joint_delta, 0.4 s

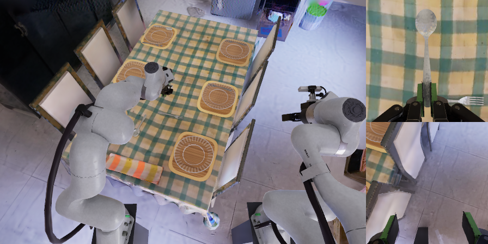R joints -2 -63 -8 -160 -5 125 -7, 349 -440 400, 48 0 -88, 3 -100 2, 88. L joints -15 34 -3 -100 4 151 -4, 702 154 122, 28 -9 -96, -28 -96 0, 11. Camera -150 35 1225, 51 0 -86, -1 -100 -1

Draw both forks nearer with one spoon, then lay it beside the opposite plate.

L509624496669498486527489
